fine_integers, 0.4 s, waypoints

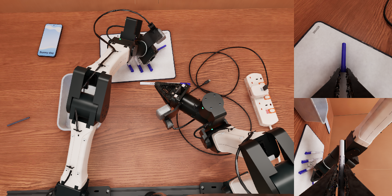R 322 -20 175, 60 80 -5, 7 1 100, 8. L 544 -21 22, 34 -59 -73, -86 -51 1, 7. Camera 7 24 905, 35 -1 -93, -3 -100 0
32244,-2026,17475,6926,19068,18404,812,54374,-2139,2221,22782,-12892,8970,679

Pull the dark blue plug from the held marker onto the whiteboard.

32251,-2028,17480,6941,19064,18412,186,54299,-2231,1804,22865,-12805,8908,80
